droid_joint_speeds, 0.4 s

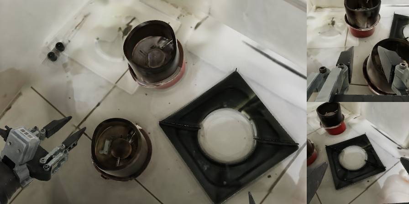R joints -123 58 41 124 18 -10 -16, 261 -233 253, 70 36 -62, 46 -89 0, 101. L joints 106 -69 -20 -110 -5 5 5, 296 132 174, 77 -34 -54, -40 -91 0, 35. Camera 182 -157 861, 25 21 -94, 22 -96 -16

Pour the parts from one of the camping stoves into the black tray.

[-0.07, -0.09, 0.09, -0.01, 0.02, 0.05, -0.11, 0.00, -0.09, 0.02, 0.06, 0.11, 0.04, -0.07, 0.06, 0.66]
